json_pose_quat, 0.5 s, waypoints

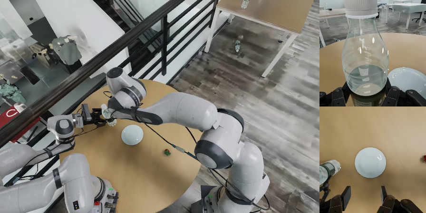R 384 211 293, 0 1 -100, -49 -87 -1, 57. L 454 371 130, 42 -82 -40, -89 -45 0, 61. Camera -107 -12 1194, 52 4 -85, 6 -100 -1
{"right": {"position": [0.384, 0.211, 0.293], "rotation": [0.006, -0.968, 0.252, 0.003], "gripper": 0.057}, "left": {"position": [0.454, 0.371, 0.130], "rotation": [0.285, 0.712, -0.437, 0.470], "gripper": 0.061}}

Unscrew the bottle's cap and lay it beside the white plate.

{"right": {"position": [0.384, 0.220, 0.293], "rotation": [-0.001, -0.965, 0.262, 0.000], "gripper": 0.056}, "left": {"position": [0.406, 0.269, 0.126], "rotation": [0.365, 0.619, -0.566, 0.404], "gripper": 0.021}}
